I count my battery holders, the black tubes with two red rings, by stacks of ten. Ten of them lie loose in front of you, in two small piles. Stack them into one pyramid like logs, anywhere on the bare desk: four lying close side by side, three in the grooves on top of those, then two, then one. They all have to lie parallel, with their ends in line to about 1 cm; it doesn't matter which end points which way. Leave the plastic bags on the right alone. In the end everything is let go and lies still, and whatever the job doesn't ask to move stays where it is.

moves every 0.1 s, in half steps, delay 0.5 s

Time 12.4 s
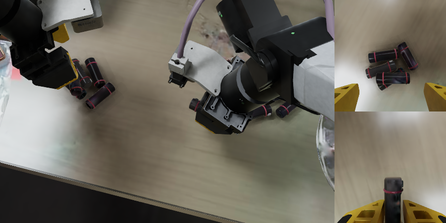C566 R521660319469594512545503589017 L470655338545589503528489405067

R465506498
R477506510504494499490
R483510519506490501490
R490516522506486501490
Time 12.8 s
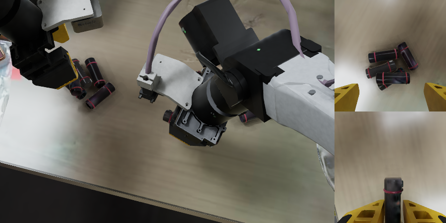C566 R511660314467594511539502592017 L470655338545589503528489405067

R493516519504484501490
R495510519505484503490
R493504519505486505490
R496502523505490505490
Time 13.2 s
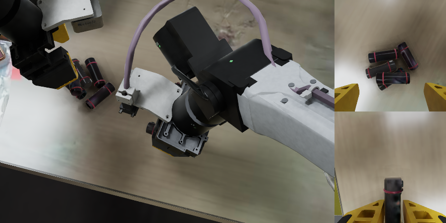C566 R506663311468594508534503594017 L470655338545589503528489405067

R496504527505492505490
R497504529505494505490
R498500523505496505490
R497494519505498505490
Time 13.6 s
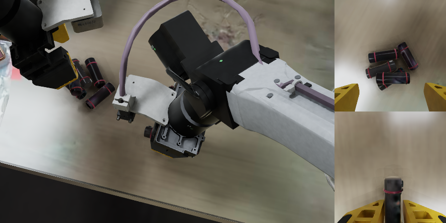C566 R505668311469595505525503597017 L470655338545589503528489405067

R497490519505500505490
R497490517503502506490
R497490517503502506490
R498492514
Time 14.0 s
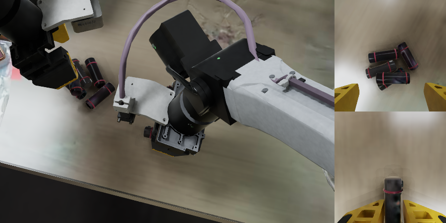C566 R506670313469595504522503598017 L470655338545589503528489405067

R499496508
R499498504
hold
hold
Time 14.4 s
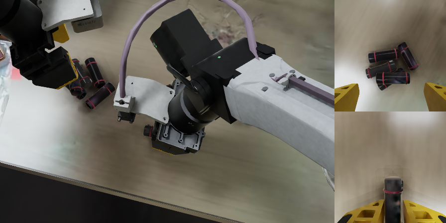C566 R505670314468595505521502598017 L470655338545589503528489405067

hold
hold
R500506500 L501512496506502501508
R498510500501500504490 L501524492511502504508
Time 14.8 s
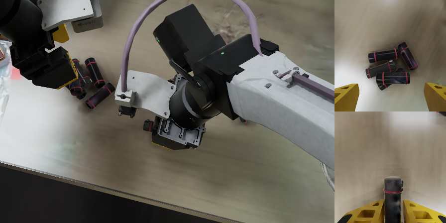C566 R505669315466594506522502598017 L470655338545589503528489405067

R498514500 L498538478513502506500
R503518495 L497536472513502508500
R508524488 L500526476511502506500
R510526488 L503522479505502505500
R510524488 L501520484
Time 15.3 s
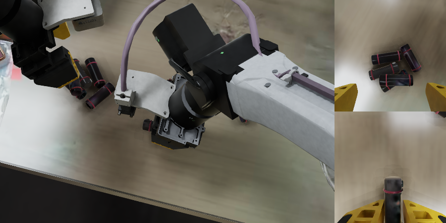C566 R505669316466594506522501598017 L470656339546589506528492404072

R510522488 L502520486
R510520486 L504514487
R510518488 L504516485
R510516488 L506520485
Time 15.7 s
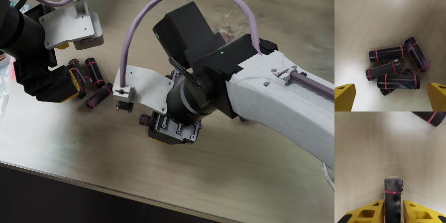C566 R504669318463593508522500598017 L469662338544589512529499404074

R511516490 L505522483
R511516490 L506524485
R509516490 L506528487
R509514490 L506530485496504501500
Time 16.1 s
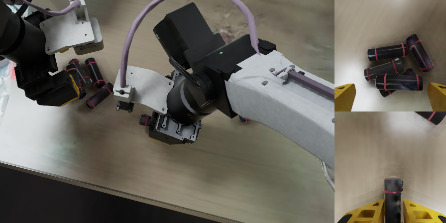C566 R504670318463593508522500598017 L469664338543589514529501404074

R507512491 L503524483494504503500
R507512491 L503518481494504503500
R507512491 L505512483
R507510491 L505512483
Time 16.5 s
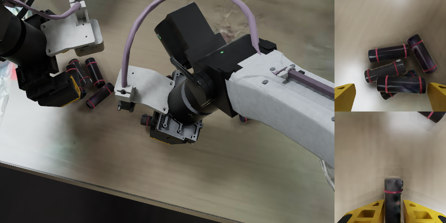C566 R504671318464593508522501598017 L469666338543589515529502404074

R507510491 L506512485
R505508493 L506512485
R503504495 L502510486
L500508490
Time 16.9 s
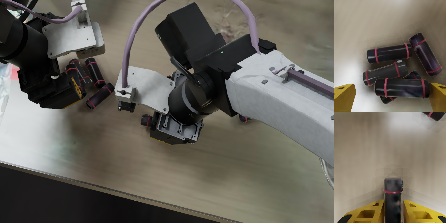C566 R504671318464593507522501598017 L469668338543589514529501404074

L499504494
hold
hold
hold
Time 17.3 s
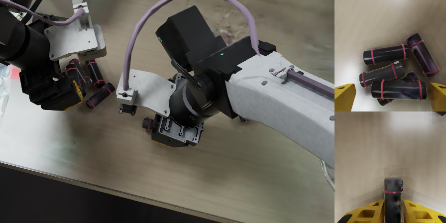C566 R505672317464593506522502598017 L470668337543589513528500404074

R500500500500500502524 L500500500500500500469
R500500500500500502524 L500500500500500500469
R500498500502500500515 L500500500500500500485
L500500500500500500493
R498496500 L500500500500500500493
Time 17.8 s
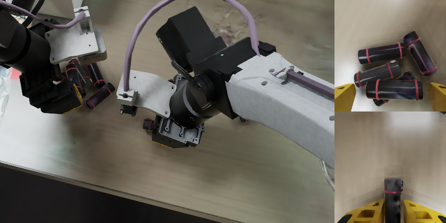C566 R505672317464593506522502598017 L469669336543590512528500404074

R498496502 L500500500500500500493
R497492505 L503494504
R493486507 L505490507
R495472507501506496500 L505476507500492500490
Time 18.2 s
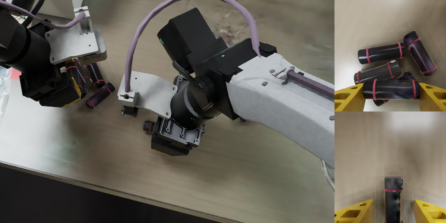C566 R505673317464593506522502598040 L469669336543590512528500404050

R495458507500512490500 L506462511500484502490
R506436499499524482500 L504438510501468504490
R516418487500534478500 L500414510505456505504
R532422499503534479534 L511416514509450503500
R544426523510532484534 L523432516511448502490
R558438543512526490516 L536458498507450503490
R579448546508524488500 L544470484505450503490
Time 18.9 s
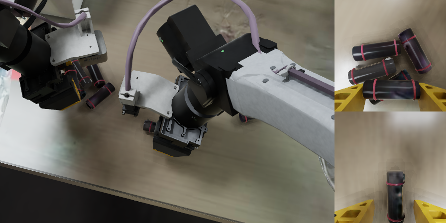C566 R507671316468595503524505597040 L469669334540591509531496405050

R574454542507520491500 L540472485506454501504
R570452543509516492500 L543478479506454501500
R567454539509512494500 L546486470504456501490
R576454540509510492500 L554490460502456500490
